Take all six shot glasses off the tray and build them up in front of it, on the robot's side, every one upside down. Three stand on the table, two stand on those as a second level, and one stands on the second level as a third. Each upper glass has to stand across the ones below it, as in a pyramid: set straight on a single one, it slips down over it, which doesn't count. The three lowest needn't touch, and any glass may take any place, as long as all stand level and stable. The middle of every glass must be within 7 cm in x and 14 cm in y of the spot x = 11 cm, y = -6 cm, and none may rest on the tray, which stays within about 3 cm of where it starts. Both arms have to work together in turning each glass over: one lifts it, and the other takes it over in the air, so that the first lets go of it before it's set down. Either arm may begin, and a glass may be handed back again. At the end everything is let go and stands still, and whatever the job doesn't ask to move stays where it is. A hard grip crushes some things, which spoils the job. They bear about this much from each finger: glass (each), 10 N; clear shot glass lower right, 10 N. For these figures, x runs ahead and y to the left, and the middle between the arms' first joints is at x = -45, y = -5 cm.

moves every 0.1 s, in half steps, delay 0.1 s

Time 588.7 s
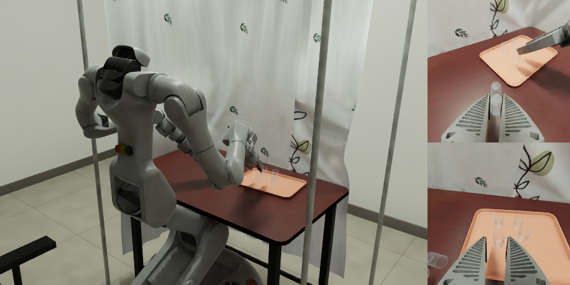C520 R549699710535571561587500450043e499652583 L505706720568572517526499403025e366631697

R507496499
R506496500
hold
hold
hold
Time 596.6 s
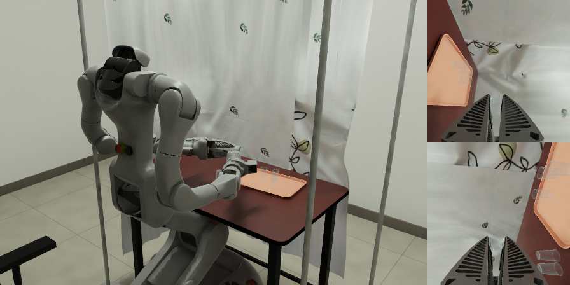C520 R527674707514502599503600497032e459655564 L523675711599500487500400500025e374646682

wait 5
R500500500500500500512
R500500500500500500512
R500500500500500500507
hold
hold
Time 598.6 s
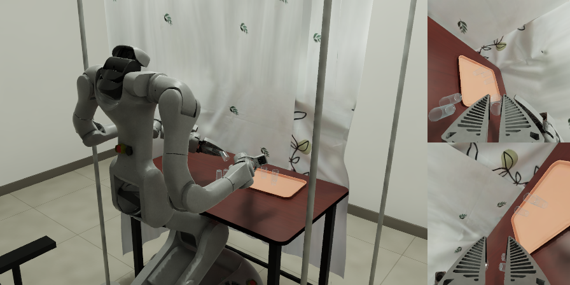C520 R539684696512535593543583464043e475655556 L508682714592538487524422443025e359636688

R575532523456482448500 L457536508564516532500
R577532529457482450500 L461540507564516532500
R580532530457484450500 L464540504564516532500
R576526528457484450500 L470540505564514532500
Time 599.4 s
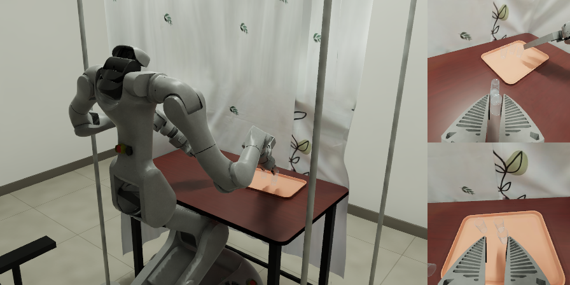C520 R564699704532570564585509448043e506650575 L497702717568571517526498403025e357628695

R521498509486496483500 L499532508
R511500504494498492500 L498516504
L496508498
L497504500
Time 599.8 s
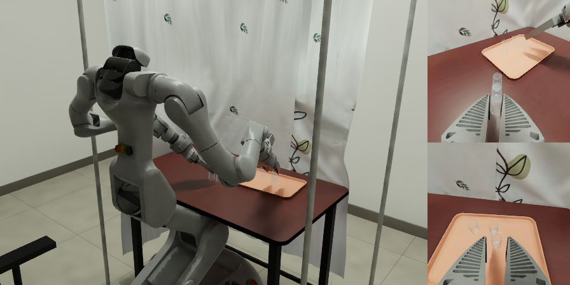C520 R567699705536571561586500449043e509648579 L497705718569570518526500403025e358628695

L497504500
L497504500
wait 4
R501506504
R502512509
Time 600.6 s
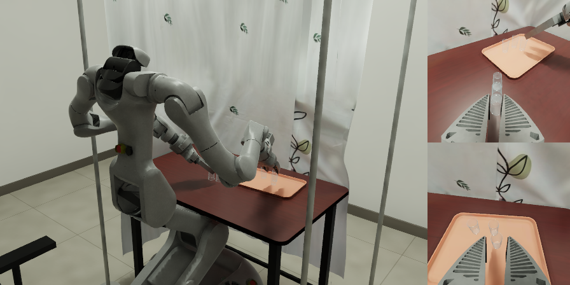C520 R567700705535571561587500450043e509648580 L497706718568571518526500403025e358628695

R507520515 L500502500
R511526522 L503504500
R512526524 L503506500
R512522524 L504504502
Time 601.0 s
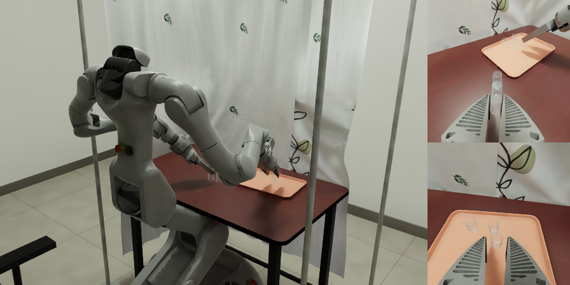C520 R568705707535572560587499450043e510648581 L497707718568571518526500403025e358629694

R510514518 L505502503
R506508513 L507502502
R502500509 L507502502
R500496506 L506502500
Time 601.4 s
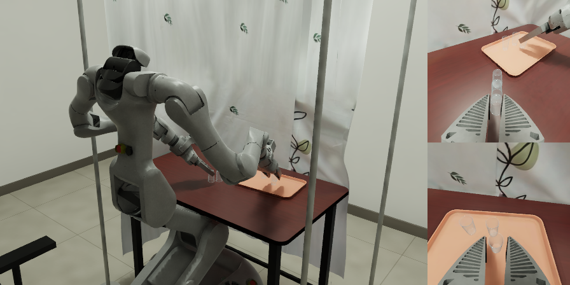C520 R570709710535571560587499450043e510648583 L497709718568571518526500403025e358629694

R501496504 L504502502
R501496504 L504502502
R501496504502500499495
R501498504500500500495 L503500500
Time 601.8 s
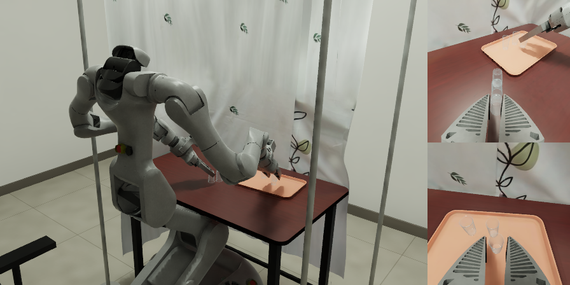C520 R570708710536571561587499450041e510648583 L497709718568571518526500403025e359629694

R500498503500500500491
R498500501500500500494
hold
hold
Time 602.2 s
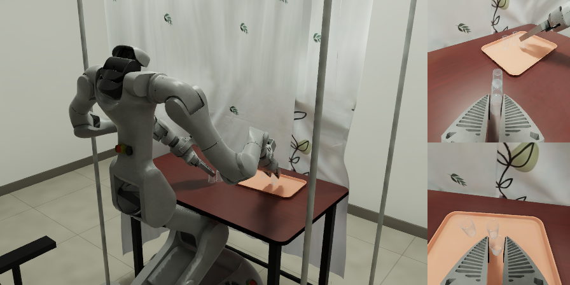C520 R570708711536571561587499450032e510648583 L497710718568571518526500403025e359629694

R499488498
R499474498
R502448499
R506426500
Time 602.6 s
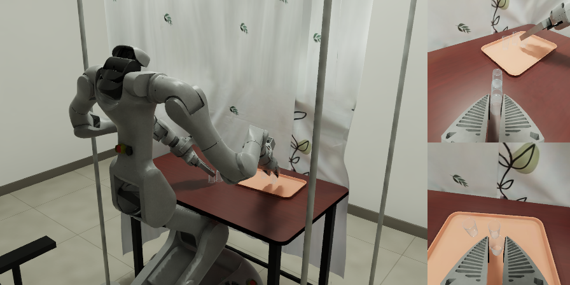C520 R569703710535571560587499450032e510647584 L497710718568571518526500403025e359629694

R504436502
R503456503
R503478500
R506488500e512494498
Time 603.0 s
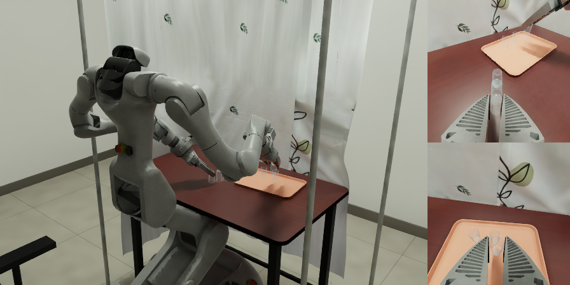C520 R569694710535571561587499450032e512646586 L497710718568571518526500403025e359629694

R504494499e512494495
R507494499
R506496500
hold
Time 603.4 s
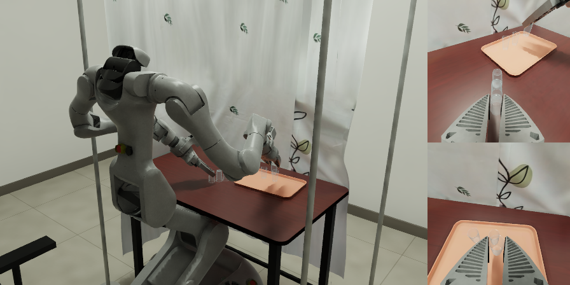C520 R570694710535571561587499450032e513646586 L498710718568571518526500403025e359629694

hold
hold
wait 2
R497488500503500503500 L501500502500500500512
R493474501505502506500 L501500502500500500512
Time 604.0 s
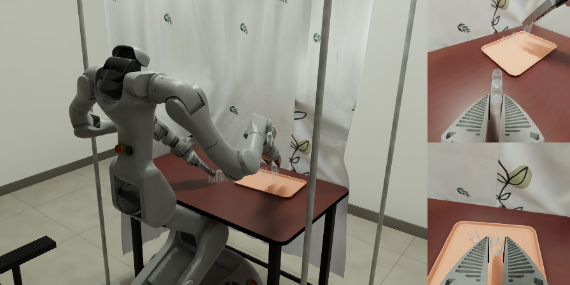C520 R569693711535571561587501450032e513646585 L498710718568571518526500403029e359629694

R483462496518508521500 L497488500500500500508
R464464494531510537500e481516456 L493474498
R440472491541512549500e459528435 L486450493492498496500
R432476487546514555500 L480436488481496493500
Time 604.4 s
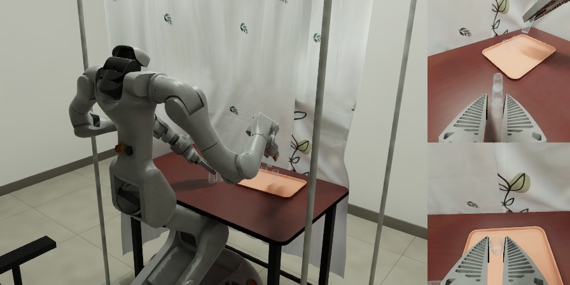C520 R564682711524563574580531448032e508648580 L498703719570569518527497404036e357628694

R413486484548514557500 L488448486460492484500
R403490485548514557500 L499464483443490475500
R401494484547514559500 L508468491436486470512
R405496483547516559500 L515466490436486470512
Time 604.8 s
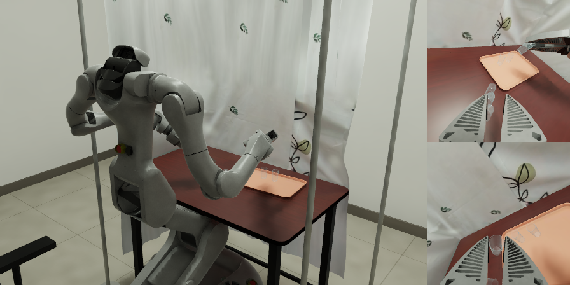C520 R546676710510540591554575461032e490654568 L498691716580560499529460413040e352628691

R418500483547516559500 L521464490437486472507
R426500484547516559500 L526462494437484472500
R447506484540514550500 L532462491436484470500
R460508487533512543500 L535464492437486469500
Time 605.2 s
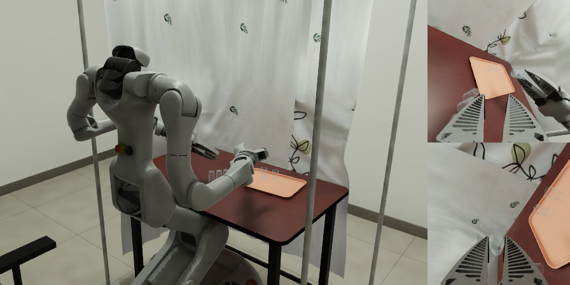C520 R532673708510511599517598487032e470656564 L503683714592537486524421444046e355633687

R472506492523508530500e448494513 L536466493437486469500
R482508494514506520500e463496512 L539470493437486469500
R490504495506502508500 L548476491440488469500
R498506494 L555480490443488472500
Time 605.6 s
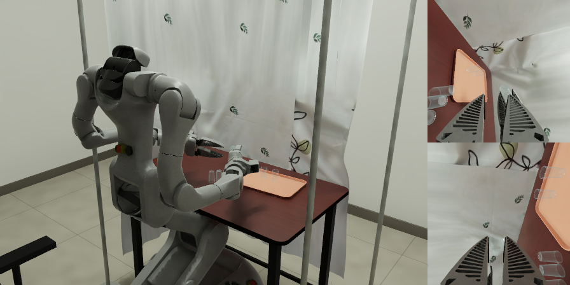C520 R528674707512501599502600499032e461655565 L512677713598510485507401485046e363640683

R499504496 L556484492466494484500
R499504496 L556492489489500493500
R499502496 L541490496
R499502496 L527494501
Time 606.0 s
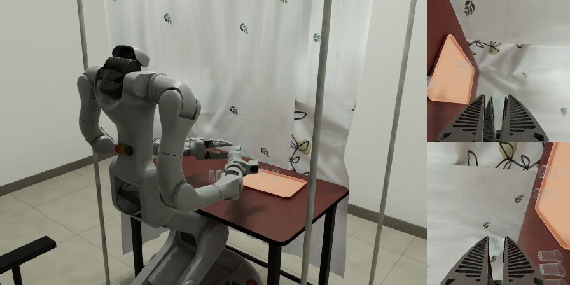C520 R528674707512501599502600499032e461655565 L521675711599500487501400500046e371645682

R500502497 L513498502500498500490
L506500500500498500490
L501500502500500500495
hold
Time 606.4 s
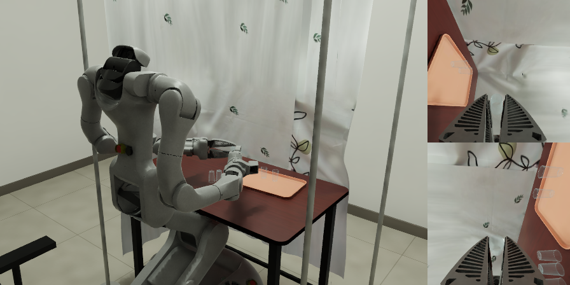C520 R528674707513501599502600499032e461655565 L523675711599500487500400500036e373645682

hold
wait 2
L499500498
L500500497500500500494
L502500499500500500494
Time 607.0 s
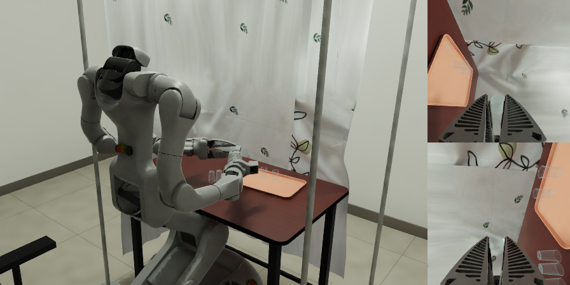C520 R528674707512501599502600499032e461655565 L523675711599500487500400500034e373645682

L500500500
hold
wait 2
L500500500500500500493
L500500500500500500493
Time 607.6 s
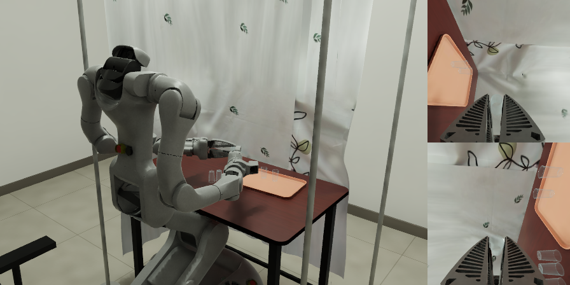C520 R528674707512501599502600499032e461655565 L523675711599500487500400500027e373645682

hold
hold
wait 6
R500500500500500500512
R500500500500500500512
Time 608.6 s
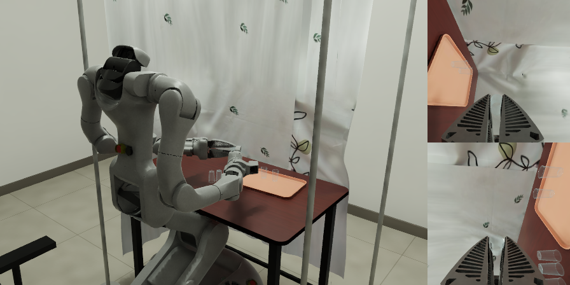C520 R528674707512501599502600499037e461655564 L523675711599500487500400500025e373645682

R498500486500500500507 L488500502501500502500
R497500471 L479500502504500502500
R501508460489498491500 L475504505519504510500
R504512455480494480500 L477508507535508517500
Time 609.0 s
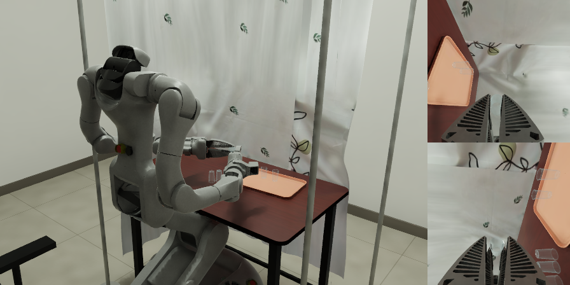C520 R528674702512503599504600496043e462655561 L521676711599504486503400495025e370644683

R516522476466490463500 L476508512551512523500
R527532501457486452500 L478512514559512529500
R545528525456486448500 L480510520561514529500
R553528541458486447500 L483508520564514530500
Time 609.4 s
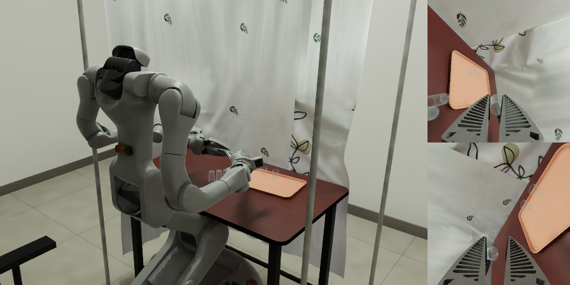C520 R534682700509528595534589470043e471655559 L516679714594529484520412457025e365638688

R554528554459484448500 L484512521563514531500
R560528559459484448500 L486512517561516529500
R566526562459486448500 L488514520563516528500
R567524564459486448500 L490514519564514530500
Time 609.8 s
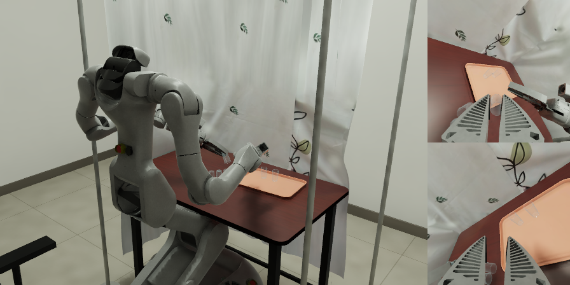C520 R544692710514553584566558452043e489655570 L512685718583555494530446421025e365632695

R563518562458486447500 L493512516561514529500
R562514558459488448500e560470609 L496510514559516526500
R548504548465488456500 L497508515551512523500
R533498540469490463500 L499506514541510518500
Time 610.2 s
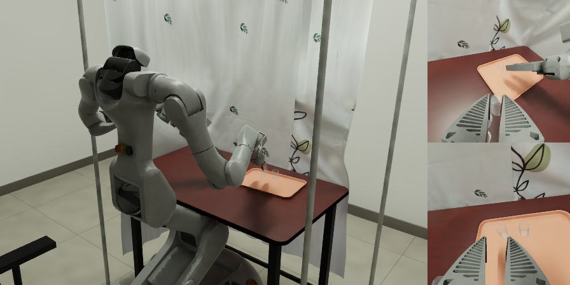C520 R554699720528568567584517448043e500651587 L510690721571570513528489405025e369628701

R525496526480494473500 L504510507523506509500e515482521
R515492521489496483500 L504514505508502504500e503482516
R507496512495498494500 L502504509
R502494509 L502498506
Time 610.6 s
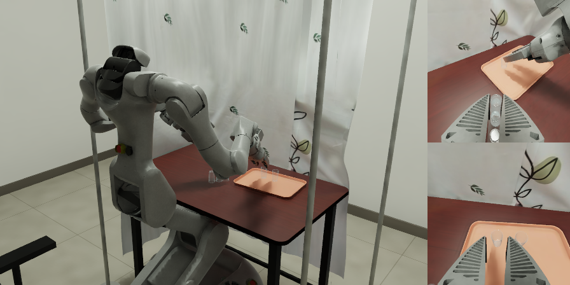C520 R557699723535571561586500449043e503648595 L510693721567572518526500403025e372626703

R500496506 L504496502
R498498504 L503498500
R497498503
R497498503
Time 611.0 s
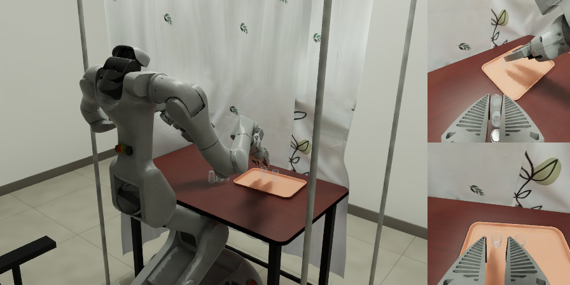C520 R557699723535571561586500449043e504647596 L510693722567571518526500403025e372626703

hold
hold
hold
hold
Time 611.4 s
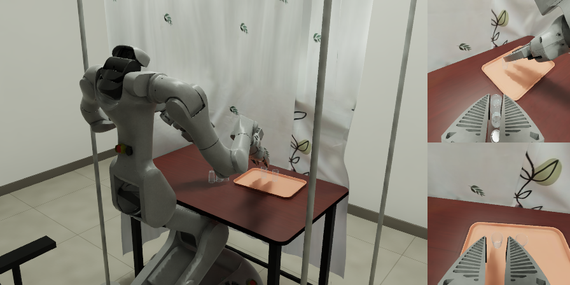C520 R557699723535571561586500450043e504647596 L510693722568571518526500403025e372626704

R501506504
R504512507
R511520517 L500502500
R515526521 L500504500
R515526521 L500506500
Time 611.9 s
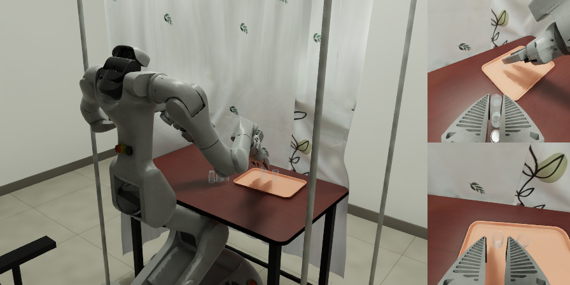C520 R558704726535572560587500450043e504647598 L510693722568571518526500403025e372626704

R515524521 L500506503e495490507
R511516517 L500508503e495488507
R507510512 L500504506
R504502507 L500504503
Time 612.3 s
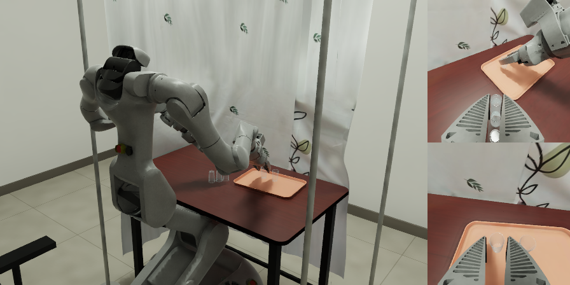C520 R560708728535572560587500450043e505646599 L511694721568571518526500403025e371625704

R502498506 L500506503
R503496503 L500506503
R503498503 L500506503
R503498503502500499495 L500504503
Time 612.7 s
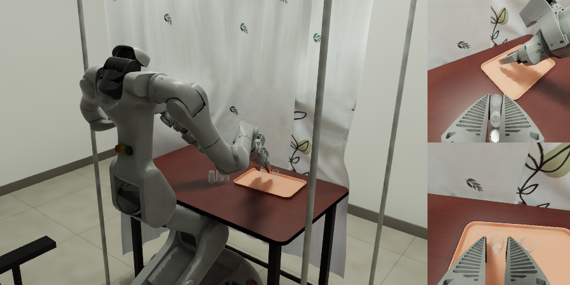C520 R560708729535572560587500450043e505646600 L511695721568571518526500403025e371625704

R503498503502500499495 L498504501
R501500502500500500491 L498504501
R500500500500500500494 L498504501
L498504501
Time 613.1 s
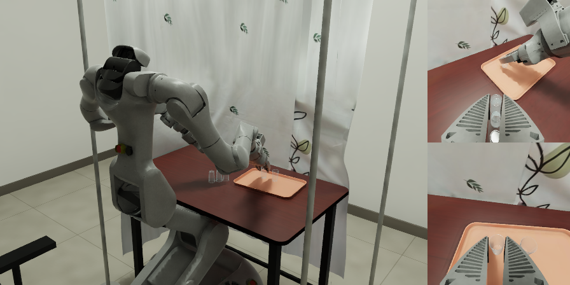C520 R560708729535571561587500450032e505646600 L511695722568571518526500403025e371625704

L498504501
R500488500
R500474500
R502448499
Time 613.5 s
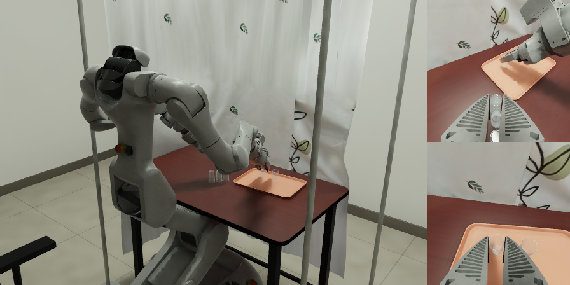C520 R560706729535571561587499450032e505645600 L511696722568571518526500403025e371625704

R503426500
R501438502
R500458500
R500480500
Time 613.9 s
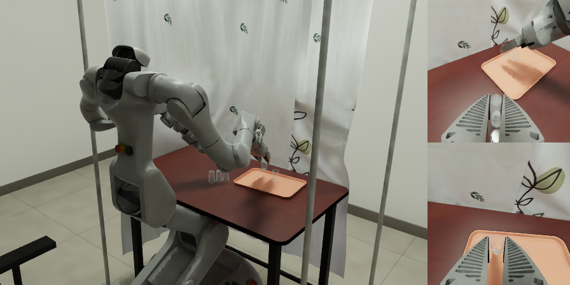C520 R560695729536571561587499450032e506644602 L511696722568571518526500403025e371625704

R501490502
hold
hold
hold
